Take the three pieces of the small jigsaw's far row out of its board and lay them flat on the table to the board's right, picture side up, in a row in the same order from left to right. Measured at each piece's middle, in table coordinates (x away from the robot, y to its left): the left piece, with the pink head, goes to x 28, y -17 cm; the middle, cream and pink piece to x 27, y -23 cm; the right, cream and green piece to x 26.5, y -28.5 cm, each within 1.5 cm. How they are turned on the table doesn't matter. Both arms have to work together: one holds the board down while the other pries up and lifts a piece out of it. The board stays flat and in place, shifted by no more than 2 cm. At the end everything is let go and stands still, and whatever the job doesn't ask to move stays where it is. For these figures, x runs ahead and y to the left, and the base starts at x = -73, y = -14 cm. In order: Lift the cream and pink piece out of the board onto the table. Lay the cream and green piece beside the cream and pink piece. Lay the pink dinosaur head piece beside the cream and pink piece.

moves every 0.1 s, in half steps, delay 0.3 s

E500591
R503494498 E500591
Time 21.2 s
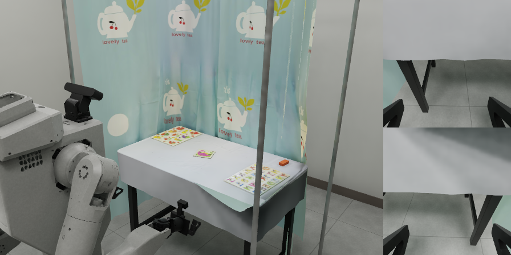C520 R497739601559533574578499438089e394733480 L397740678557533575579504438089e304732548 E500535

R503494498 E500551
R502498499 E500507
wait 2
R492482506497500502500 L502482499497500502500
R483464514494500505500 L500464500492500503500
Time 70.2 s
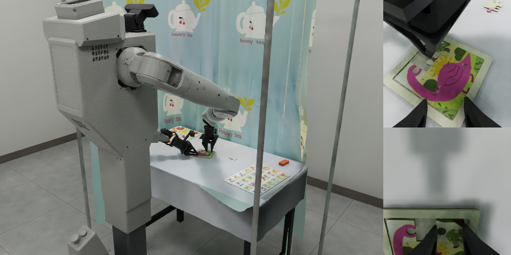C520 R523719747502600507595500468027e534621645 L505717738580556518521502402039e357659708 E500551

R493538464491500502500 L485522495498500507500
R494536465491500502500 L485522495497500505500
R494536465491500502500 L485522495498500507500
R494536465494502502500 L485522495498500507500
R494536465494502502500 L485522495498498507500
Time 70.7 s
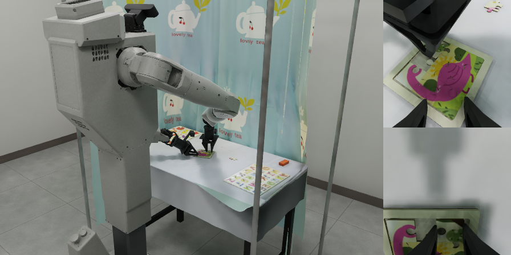C520 R523719747502600507595500467027e534621645 L505717738580556518521502402039e357659708 E500551

R493524477494502502500 L485522495498500507500
R495510488494500502500 L485522492495500507500
R494498500494500502500 L484522493495500507500
R497488508494500502500 L485522495498500507500
R500478506 L485522495498500507500
R500470506 L485522495498500507500
R500476503 L485522495498500507500
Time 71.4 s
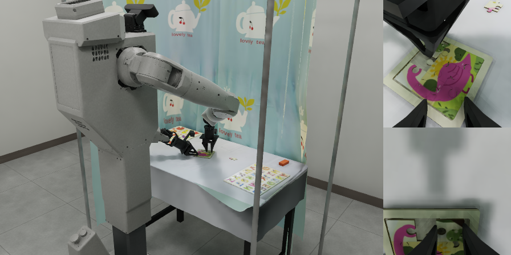C520 R523719747501600504594501467026e534621645 L505717738580556518521502402039e357659708 E500551

R503484503 L484522493498500507500
R507492499 L485522495498500507500
R506494498 L485522495498500507500
R506494500 L485522495498500507500
R503494500 L485522495498500507500
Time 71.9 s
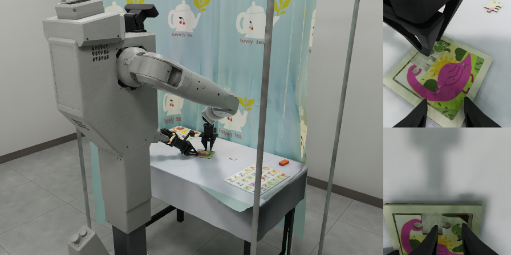C520 R522716747501600503594500467026e534620647 L505717738580556518521502402039e357659708 E500551

R503494500 L485522495498500507500
R501494502 L485522495498500507500
R503496500 L485522495498500507500
L485522495498500507500
L485522495498500507500
L485522495498500507500
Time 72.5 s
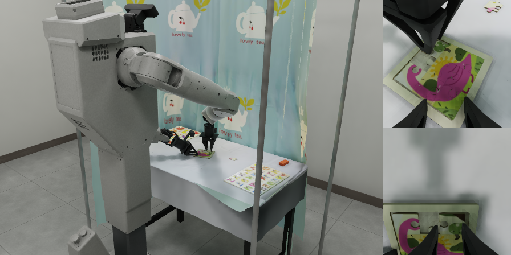C520 R522716747501600502594500467026e534620646 L505717738580556518521502402039e357659708 E500551

L485522495498500507500
L485522495498500507500
R500498500499502496514 L485522495498500507500
R503498500499502493514 L485522495498500507500
R498498501499500493509 L485522495498500507500
R500498500499500493500 L484522493498500507500
L485522495498500507500
L485522495498500507500
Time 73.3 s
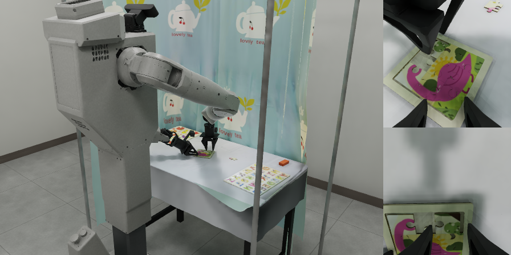C520 R524716746504600502594497466038e534620646 L505717738580556518521502402039e357659708 E500551

R496500501 L484522493498500507500
R496500501 L485522495498500507500
L485522495498500507500
L484522493498500507500
L485522495498500507500
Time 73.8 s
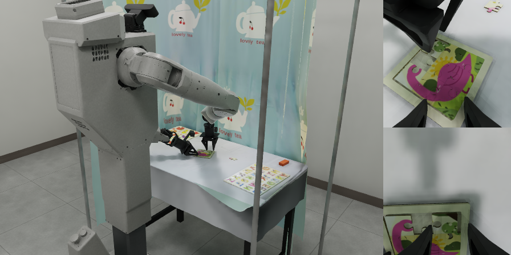C520 R524716746506600502594495466038e534620646 L505717738580556518521502402039e357659708 E500551

L484522493498500507500
L485522495498500507500
R500504500498498501500 L485522495498500507500
R500510500 L485522495498500507500
R496510501 L485522495498500507500
R502510499 L484522493498500507500
R500510494 L485522495498500507500
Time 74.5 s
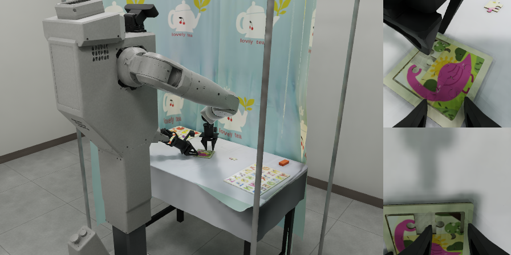C520 R523716747505600502594495466038e534620647 L505717738580556518521502402039e357659708 E500551

R499512490 L485522495498500507500
R496518483 L485522495498500507500
R497522479 L485522495498500507500
R497522479 L485522495498498507500
R500516482 L485522495498500507500
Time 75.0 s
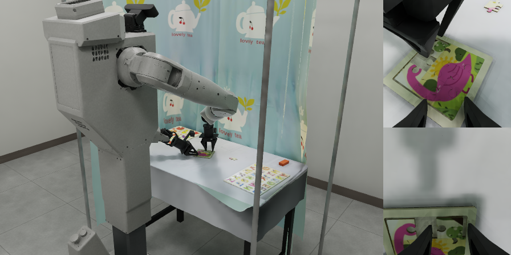C520 R523718747506600502594495467038e533621647 L505717738580556518521502402039e357659708 E500551

R500520479 L485522492495500507500
R498524476 L484522493497500508500
R497528471 L484522493498500507500
R495532470 L485522495498500507500
R494532468 L485522495498500507500
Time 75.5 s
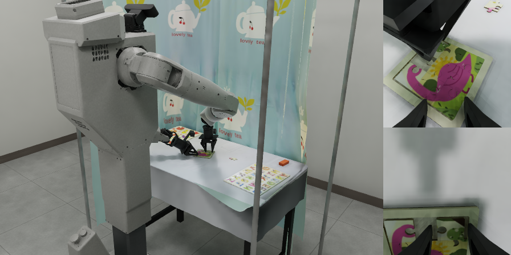C520 R523719746506600503594495466038e533621646 L505717738580556518521502402039e357659708 E500551

R493532470494500502500 L485522495498500507500
R493530470494500502500 L485522495498500507500
R493530470494500502500 L485522495498500507500
R493530470494500502500 L484522493498500507500
R493530470494500502500 L485522495498500507500
R491532468494500502500 L485522495498500507500
R493530470494500502500 L485522495498500507500
R493530470494498502500 L485522495498500507500
R491536465494498502500 L485522495498500507500
R492540460494500502500 L485522495498500507500
R492540460494500502500 L485522495498500507500
R490538461491500502495 L485522495498500507500
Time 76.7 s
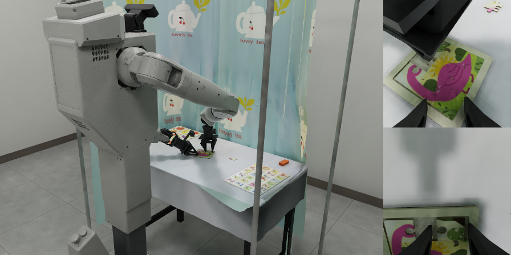C520 R523719746507600505594495467038e534621645 L505717738580556518521502402039e357659708 E500551

R487538464491498502495 L485522495498500507500
R485538463491498502495 L485522495498500507500
R487538464491498502500 L485522495498500507500
R487538464491498502500 L485522495498500507500
R487538464491498502500 L485522495498500507500
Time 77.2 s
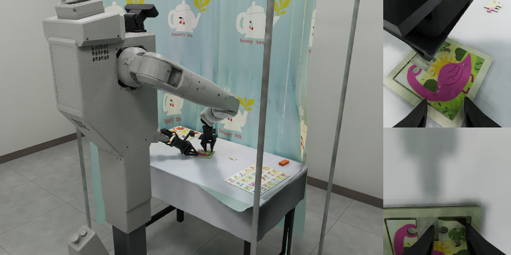C520 R522719746506600506594496466033e534621645 L505717738580556518521502402039e357659708 E500551

R492540462494498508500 L485522495498500507500
R495540460495498512500 L485522495498500507500
R496540459495500510500 L485522495498500507500
R498538460494500505500 L485522495498500507500
R495538460491500502495 L485522495498500507500
R495538460491500502495 L485522495498500507500
R495538460490498501495 L485522495498500507500
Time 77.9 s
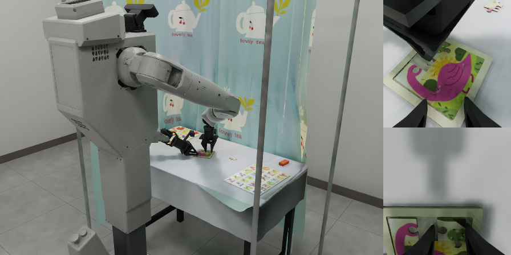C520 R522719746501600508594501467032e535621644 L505717738580556518521502402039e357659708 E500551

R498538460490498501500 L485522495498500507500
R498538460492498499500 L485522495498500507500
R498538460492498499500 L485522495498500507500
R498538460490498501500 L485522495498500507500
R496538459490500501500 L485522495498500507500
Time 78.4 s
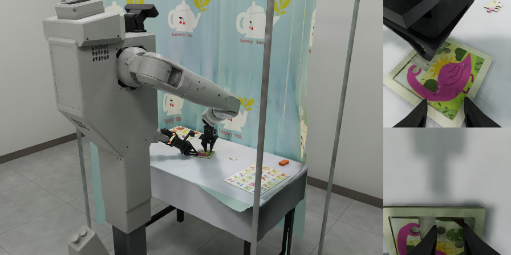C520 R521719747500600508594502467028e535621644 L505717738580556518521502402039e357659708 E500551

R498538460490498501500 L485522495498500507500
R498538460492498499500 L485522495498500507500
R498538460492498499500 L484522493498500507500
R496538459490498501500 L485522495498500507500
R496538459490498501500 L485522495498500507500
R498538460492498499500 L485522495498500507500
R498538460492498499500 L485522495498500507500
R498538460490498501500 L485522495498500507500
R498522473490500501500 L485522495498500507500
R497508487492498499500 L485522495498500507500
R498494501492498499500 L485522495498500507500
R499480514494498500500 L485522495498500507500
R503472510 L485522495498500507500
R500468506 L485522495498498507500
R504476502 L485522495498498507500
R501486502 L485522492495500507500
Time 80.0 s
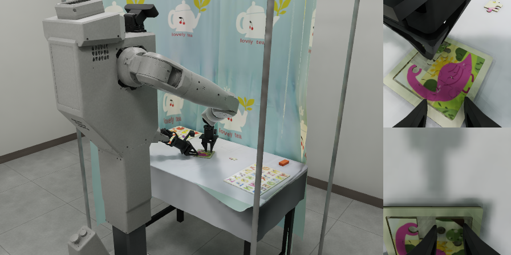C520 R522718746501600503594500467028e534621646 L505717738580556518521502402039e357659708 E500551

R506496498 L485522492495500507500
R506500495 L484522493498500507500
R506500495 L485522495498500507500
R505498496 L484522493498500507500
L485522495498500507500
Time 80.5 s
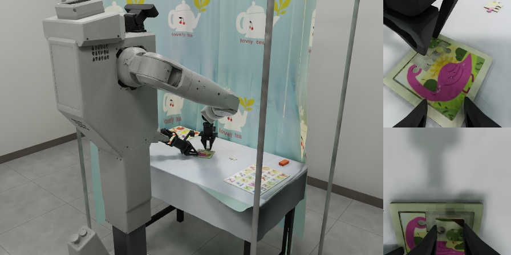C520 R521715748501600503594500467028e534620647 L505717738580556518521502402039e357659708 E500551

L485522495498500507500
L485522495498500507500
L485522495498500507500
R505480496 L485522495498500507500
R513462491501502502500 L485522495498500507500
R537464476501504502500 L485522495498500507500
R565474463 L485522495498500507500
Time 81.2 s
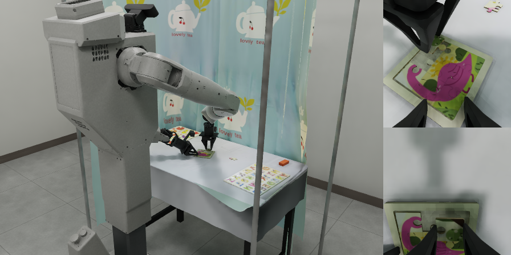C520 R522715747501600503594500467028e535619645 L505717738580556518521502402039e357659708 E500551

R570486456499506498500 L485522495498500507500
R572494452500506500500 L485522495498500507500
R566496454500504500500 L485522495498500507500
R560498454500504500500 L485522495498500507500
R563498454 L485522495498500507500
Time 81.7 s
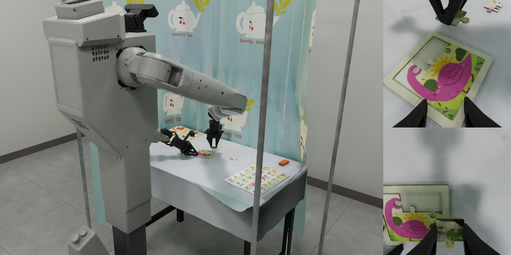C520 R531709740500600503593501464028e542616638 L505717738580556518521502402039e357659708 E500551

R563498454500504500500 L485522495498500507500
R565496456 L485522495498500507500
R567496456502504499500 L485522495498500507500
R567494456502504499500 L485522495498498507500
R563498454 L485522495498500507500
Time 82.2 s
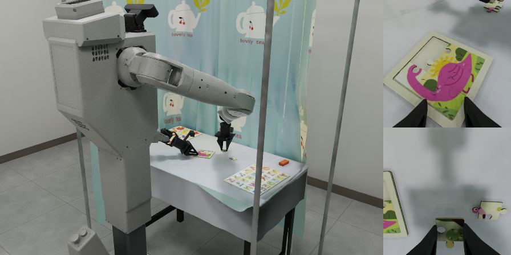C520 R545709729499600503592502461027e549614627 L505717738580556518521502402039e357659708 E500551

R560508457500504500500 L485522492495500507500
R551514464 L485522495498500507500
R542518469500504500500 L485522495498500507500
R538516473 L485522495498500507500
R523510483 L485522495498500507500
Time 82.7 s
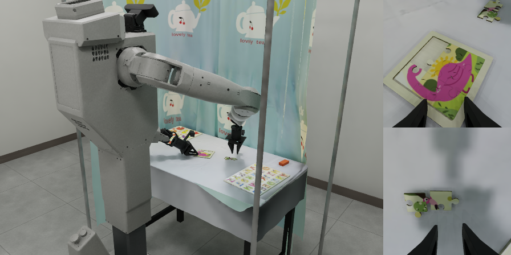C520 R558710719498600504591504459026e554610619 L505717738580556518521502402039e357659708 E500551

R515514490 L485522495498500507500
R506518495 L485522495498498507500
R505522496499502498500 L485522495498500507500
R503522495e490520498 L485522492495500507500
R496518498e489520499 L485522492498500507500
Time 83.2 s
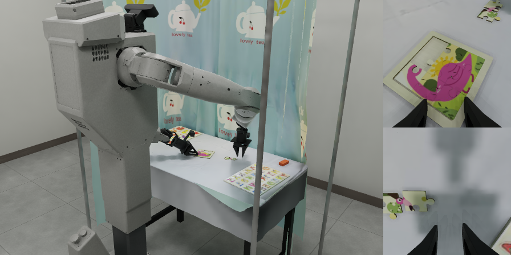C520 R565712715498600505591504458026e555610617 L505717738580556518521502402039e357659708 E500551

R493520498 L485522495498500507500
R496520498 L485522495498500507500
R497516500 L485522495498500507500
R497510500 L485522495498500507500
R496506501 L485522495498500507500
